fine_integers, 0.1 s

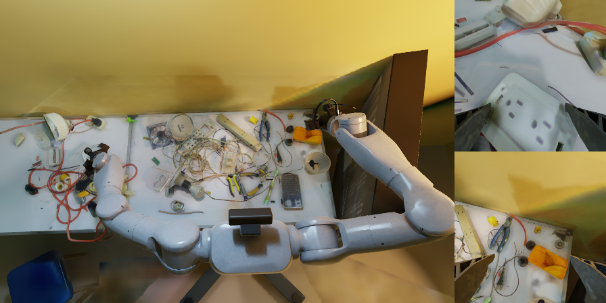R 459 -300 325, 55 15 -82, 25 -97 -1, 82. L 437 712 40, 42 62 -67, 83 -56 0, 82. Camera 7 51 1341, 31 0 -95, -3 -100 -2
45852,-29961,32471,-29006,-3656,-8973,8197,43729,71152,3957,-22630,-12063,-10145,8224

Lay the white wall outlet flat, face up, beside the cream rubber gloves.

45852,-29961,32471,-29006,-3656,-8973,8197,43947,70174,3362,-23095,-11805,-10111,8228
